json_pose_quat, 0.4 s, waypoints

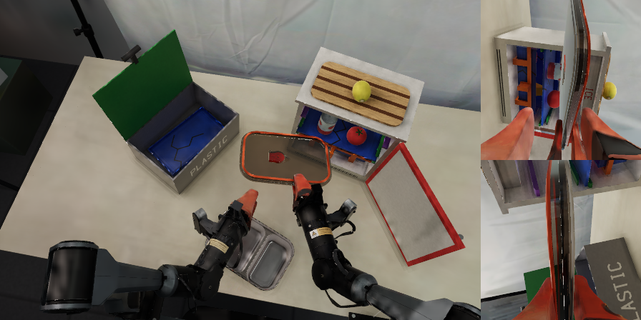R 302 -53 208, 91 37 -17, -20 4 -98, 14. L 239 52 206, 92 -34 -17, 18 2 98, 35. Camera -19 33 970, 42 7 -90, 17 -99 0
{"right": {"position": [0.302, -0.053, 0.208], "rotation": [0.555, -0.609, 0.463, -0.327], "gripper": 0.014}, "left": {"position": [0.239, 0.052, 0.206], "rotation": [0.544, 0.610, 0.460, 0.347], "gripper": 0.035}}

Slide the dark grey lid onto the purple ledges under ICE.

{"right": {"position": [0.304, -0.050, 0.196], "rotation": [0.535, -0.614, 0.456, -0.358], "gripper": 0.000}, "left": {"position": [0.238, 0.051, 0.206], "rotation": [0.542, 0.611, 0.459, 0.348], "gripper": 0.036}}
